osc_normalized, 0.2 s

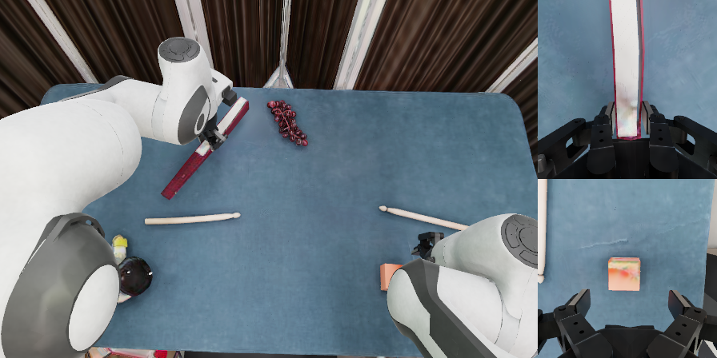R 341 -317 142, 0 0 -100, -100 1 0, 85. L 648 166 85, 1 0 -100, -54 -84 -1, 29. Camera 228 -9 879, 38 2 -92, 7 -100 1

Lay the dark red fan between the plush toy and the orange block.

[0.000, 0.000, 0.000, 0.000, 0.000, 0.000, -1.00, 0.000, 0.000, 0.000, 0.000, 0.000, 0.000, 1.00]
